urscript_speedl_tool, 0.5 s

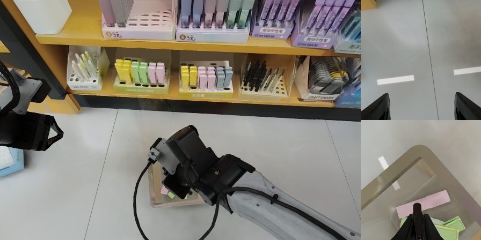R -30 562 180, -47 84 28, 54 2 84, 9. L -293 403 220, 8 91 40, 98 -1 -17, 59. Camera 678, 0 85 53, 100 0 0

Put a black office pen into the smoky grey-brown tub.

speedl(in_tool([-0.020, -0.001, 0.029, 0.00, 0.00, 0.01]), a=5) # right
rq_move(203) # right
speedl(in_tool([0.000, 0.000, 0.000, 0.00, 0.00, 0.00]), a=5) # left
rq_move(99) # left
